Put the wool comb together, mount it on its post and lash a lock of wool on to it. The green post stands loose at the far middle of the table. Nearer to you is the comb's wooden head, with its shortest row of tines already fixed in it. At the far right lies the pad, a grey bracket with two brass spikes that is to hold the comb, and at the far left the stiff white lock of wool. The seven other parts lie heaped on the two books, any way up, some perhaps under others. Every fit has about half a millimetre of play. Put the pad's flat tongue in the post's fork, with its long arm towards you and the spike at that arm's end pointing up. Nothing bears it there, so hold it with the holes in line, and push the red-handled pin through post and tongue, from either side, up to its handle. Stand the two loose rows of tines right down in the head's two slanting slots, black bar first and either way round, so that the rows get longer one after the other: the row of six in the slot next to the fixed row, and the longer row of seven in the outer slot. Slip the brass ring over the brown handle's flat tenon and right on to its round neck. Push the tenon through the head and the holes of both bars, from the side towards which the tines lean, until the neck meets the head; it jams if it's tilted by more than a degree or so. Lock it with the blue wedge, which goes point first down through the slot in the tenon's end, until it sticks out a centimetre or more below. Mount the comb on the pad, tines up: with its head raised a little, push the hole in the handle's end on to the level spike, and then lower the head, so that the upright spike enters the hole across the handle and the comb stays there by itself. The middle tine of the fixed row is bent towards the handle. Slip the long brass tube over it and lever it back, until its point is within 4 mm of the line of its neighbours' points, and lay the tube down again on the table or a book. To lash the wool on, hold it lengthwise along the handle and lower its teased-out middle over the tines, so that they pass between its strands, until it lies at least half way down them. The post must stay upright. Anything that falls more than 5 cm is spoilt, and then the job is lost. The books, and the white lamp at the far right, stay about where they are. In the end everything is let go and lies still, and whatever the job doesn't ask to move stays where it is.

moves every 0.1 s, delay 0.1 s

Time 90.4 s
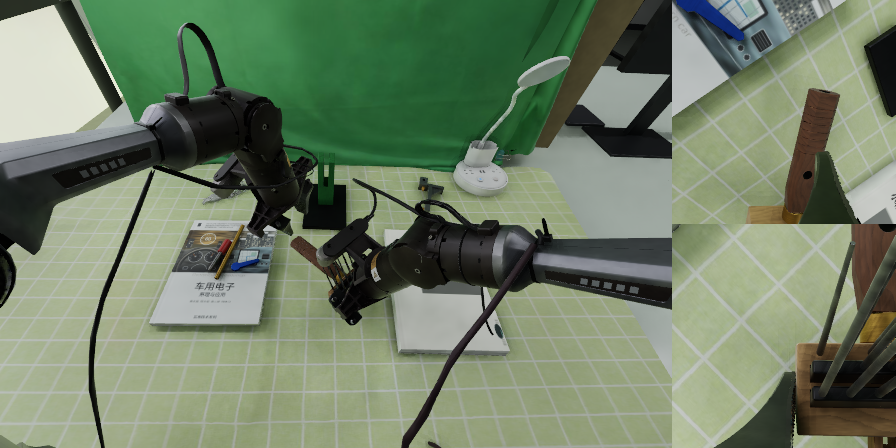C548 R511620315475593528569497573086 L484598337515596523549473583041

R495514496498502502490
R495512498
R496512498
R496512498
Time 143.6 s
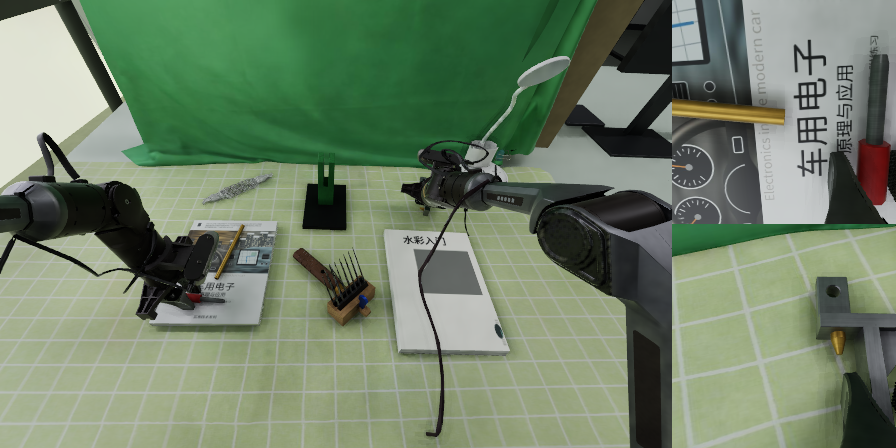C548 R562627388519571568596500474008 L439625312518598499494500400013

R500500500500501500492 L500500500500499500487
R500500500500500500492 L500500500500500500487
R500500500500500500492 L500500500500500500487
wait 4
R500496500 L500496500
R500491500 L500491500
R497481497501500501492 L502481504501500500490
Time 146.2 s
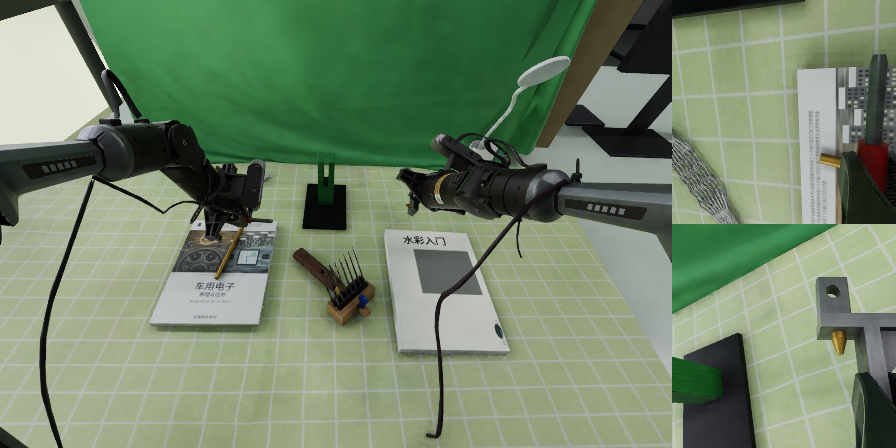C548 R542606365483567572587544479009 L458611352522592533496534406013

R478488485502497513492 L512485537511499499490
R477486486503497515492 L514484540512499499490
R474484485503497516492 L516483545514499499490
R478485488503498514492 L513484537512499500490
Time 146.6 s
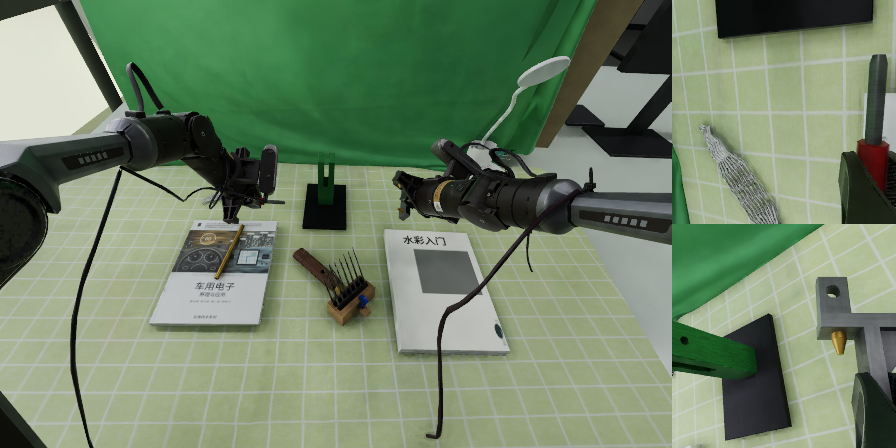C548 R537604361474564572582554481009 L462609361523589540497542409013

R477484490503498514492 L513483537512498500490
R475481491503498515492 L514482540513498499490
R472480491503497517492 L516481545514498499490
R478482493503498514492 L512483534511499499490
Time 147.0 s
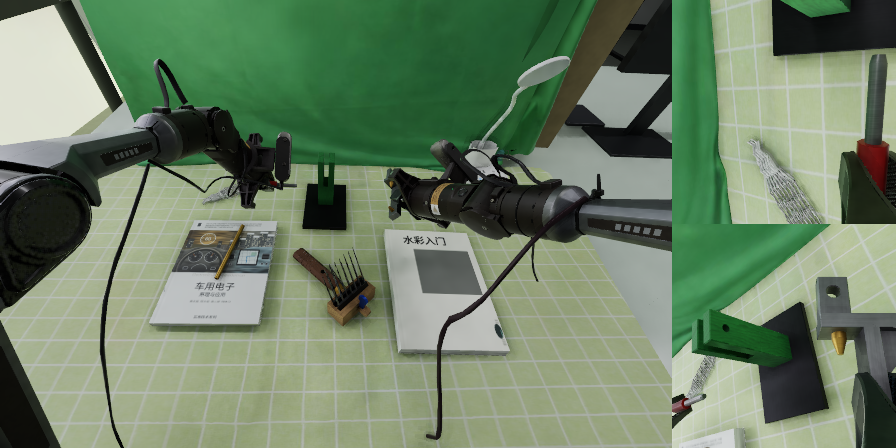C548 R530600358464558573572567482009 L468607374523583551498553415013

R473478495504497517492 L513484528509499499490
R468473496505496519492 L516484525509499499490
R462466498506496524492 L515485519507499499490
R459463500506496526492 L512487512506499500490
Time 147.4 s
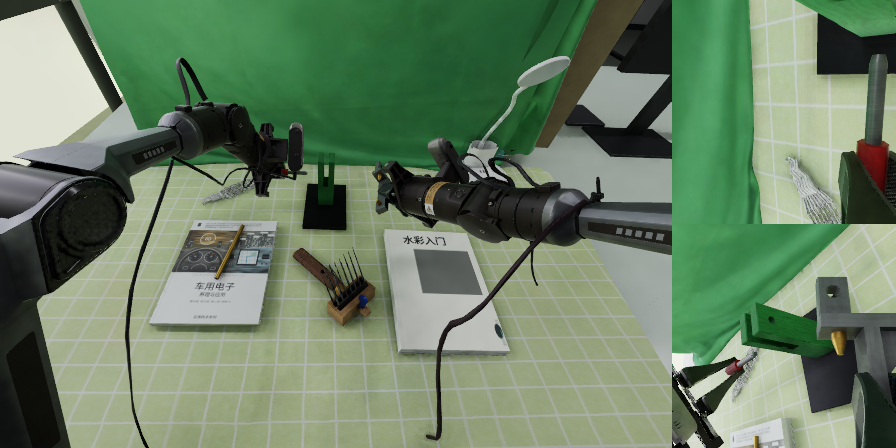C548 R522595357453549574559579485009 L473606381523580556499558418014

R469470501505497519492 L506488508504499500490
R468474504504496519492 L502488507504499500490
R465478505503496521492 L500488507504499500490
R460488507500496524492 L499489506504499500490
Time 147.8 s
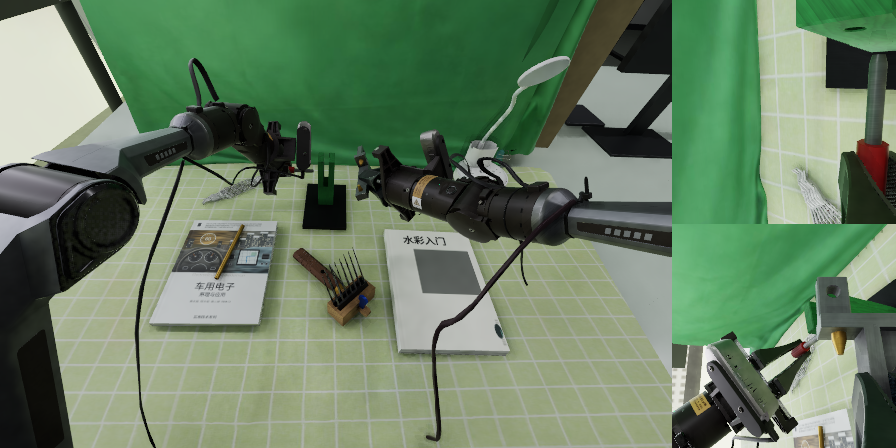C548 R512588358443536574542590489009 L475606382523579556499558419014

R461497506498496523492 L499489506504499500490
R467500504498496519492 L499489506504500499490
R474502505499497515492 L499490505503500499490
R479500507500498512492 L499491504
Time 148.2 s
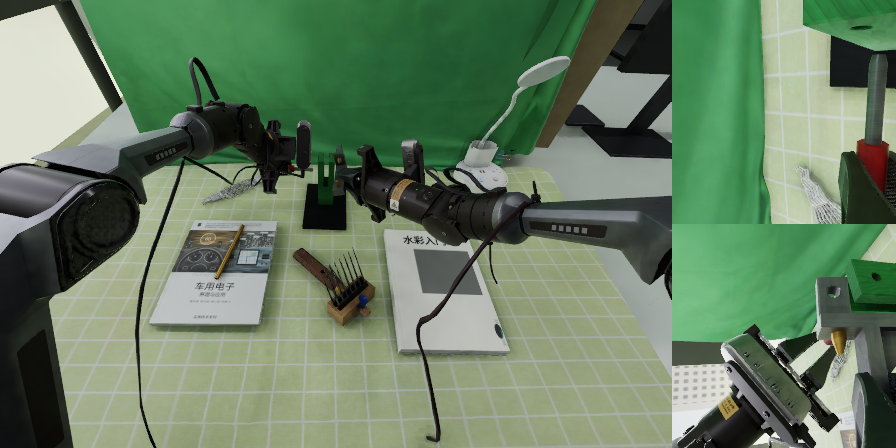C548 R502592360435527571524596485009 L475605382523578558498560420014

R482498507500498511492 L499494502
R486496505501498509492 L499497500
R490495505502498507492 L499498500
R492494505502499505492 L499498500
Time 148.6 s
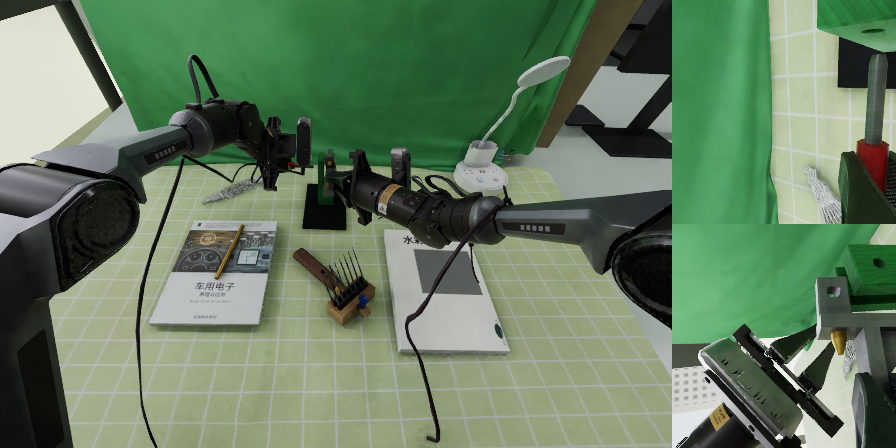C548 R499595363433524570517597484009 L475604383523578559498560420014

R494493506502499504492 L499498500
R495493507503499503492 L498498500
R496493505503499503492
R497494505503499503492
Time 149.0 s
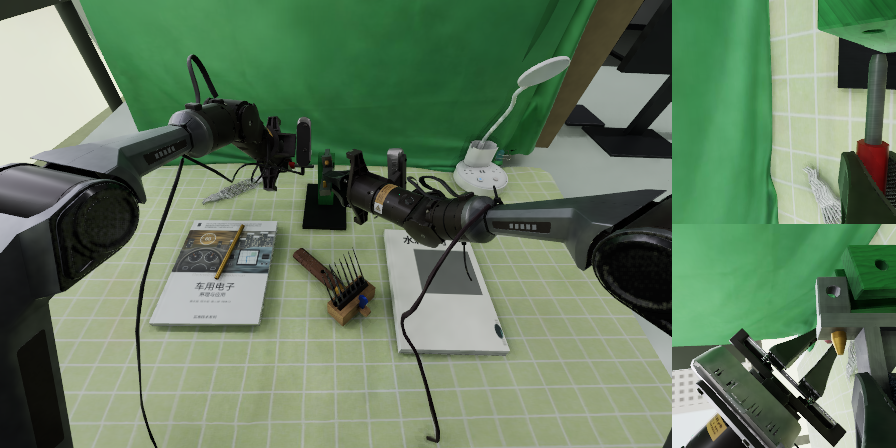C548 R498596365432523570516597483009 L475604383523578559499561420014

R498493505503499502492
R498493504502499502492
R498493502502499502492
R498493501
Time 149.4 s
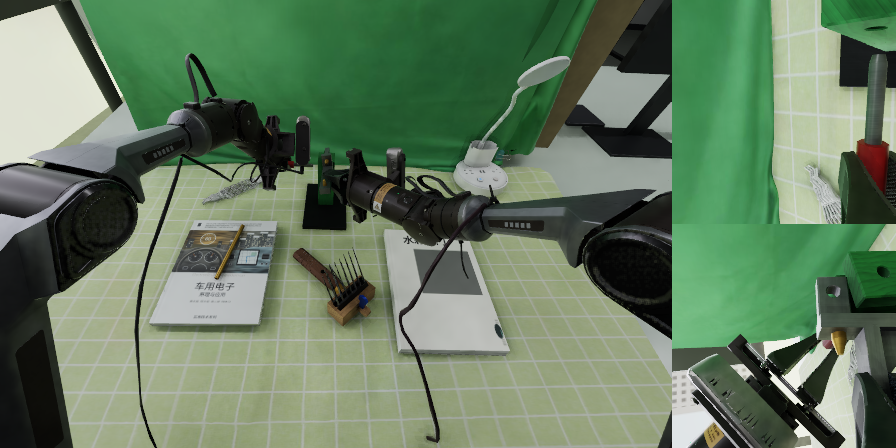C548 R498596366432522570515597484009 L475603383523577559499561421014

R498493500
R498493500
R498493500
R498494500
R498494500
R499496500
